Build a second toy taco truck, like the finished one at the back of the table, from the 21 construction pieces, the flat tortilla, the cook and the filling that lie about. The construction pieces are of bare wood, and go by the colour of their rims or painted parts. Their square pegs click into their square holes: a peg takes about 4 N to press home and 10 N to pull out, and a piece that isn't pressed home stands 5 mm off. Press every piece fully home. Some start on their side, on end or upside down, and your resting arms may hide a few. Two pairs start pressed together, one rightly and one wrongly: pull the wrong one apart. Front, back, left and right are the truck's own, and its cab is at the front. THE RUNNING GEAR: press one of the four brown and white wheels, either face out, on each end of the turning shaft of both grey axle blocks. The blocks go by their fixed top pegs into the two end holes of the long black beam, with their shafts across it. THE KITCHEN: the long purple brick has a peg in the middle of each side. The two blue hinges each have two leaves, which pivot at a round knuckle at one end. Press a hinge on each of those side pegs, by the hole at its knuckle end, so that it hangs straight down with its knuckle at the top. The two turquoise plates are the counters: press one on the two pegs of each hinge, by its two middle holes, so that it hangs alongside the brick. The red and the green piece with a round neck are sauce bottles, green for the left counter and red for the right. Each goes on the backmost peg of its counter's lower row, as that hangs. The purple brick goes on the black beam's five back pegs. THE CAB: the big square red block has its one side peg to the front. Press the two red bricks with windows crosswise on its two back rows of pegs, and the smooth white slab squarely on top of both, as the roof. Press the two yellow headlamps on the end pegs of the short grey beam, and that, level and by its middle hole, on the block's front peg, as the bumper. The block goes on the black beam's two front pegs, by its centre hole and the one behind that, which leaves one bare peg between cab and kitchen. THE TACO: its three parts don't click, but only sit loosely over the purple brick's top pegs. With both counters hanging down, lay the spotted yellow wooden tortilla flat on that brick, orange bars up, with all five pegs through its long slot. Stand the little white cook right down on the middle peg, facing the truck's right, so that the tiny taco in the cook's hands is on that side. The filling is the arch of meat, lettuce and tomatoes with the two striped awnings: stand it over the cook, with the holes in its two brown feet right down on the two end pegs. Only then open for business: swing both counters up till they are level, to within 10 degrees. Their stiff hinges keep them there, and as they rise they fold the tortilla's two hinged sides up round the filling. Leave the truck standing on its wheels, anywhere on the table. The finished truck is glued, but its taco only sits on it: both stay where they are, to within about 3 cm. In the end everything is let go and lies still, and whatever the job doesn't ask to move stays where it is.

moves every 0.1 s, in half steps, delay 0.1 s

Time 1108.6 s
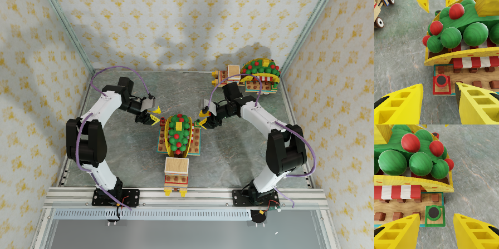C561 R518699368421561504508503600042 L470697371581558496495500400040

R559442480 L446474490495504498500
R535462474 L472496486490504498500
R516484471 L493514483488506497500
R510488478 L498516490488504497500
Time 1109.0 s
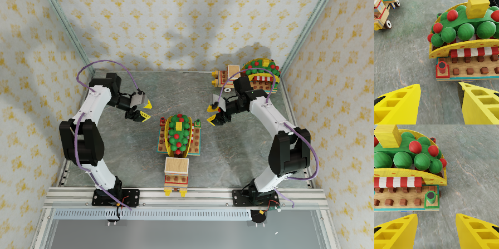C561 R525692369421561505507501600046 L462690371581558497495502400045

R511486485 L498516496490502498500
R509486490 L497512499492500497500
R507490495 L498508501494500496500
R504498498 L498504501
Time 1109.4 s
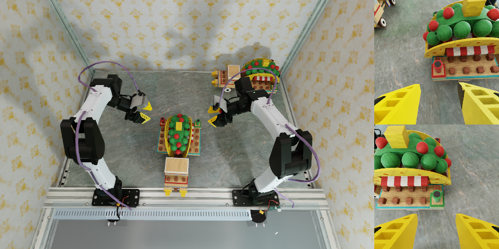C561 R526691366421561504506501600046 L462692370581558494493499400045

hold
R501504502
R500504500
R500504500
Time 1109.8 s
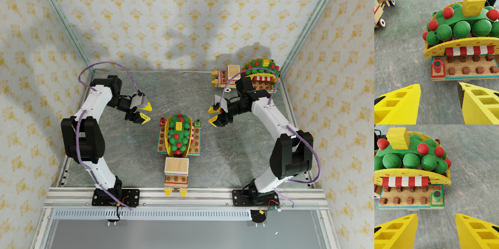C561 R526690366421561505507501600046 L462692370582557493493498400045

hold
hold
hold
hold
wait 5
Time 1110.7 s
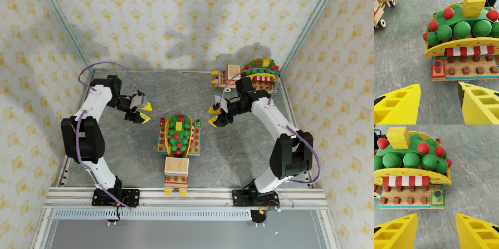C561 R526691366421561505507501600046 L462692370582557493493498400045

hold
hold
hold
hold
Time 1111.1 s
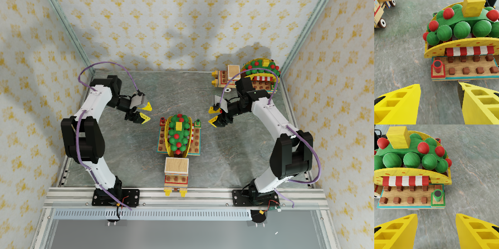C561 R526691366421561505507501600046 L462692370582557493493498400045

hold
hold
hold
hold
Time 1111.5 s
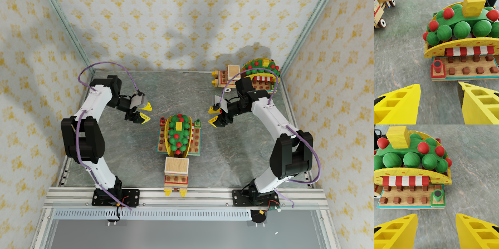C561 R526691366421561505507501600046 L462692370582557493493498400045

done
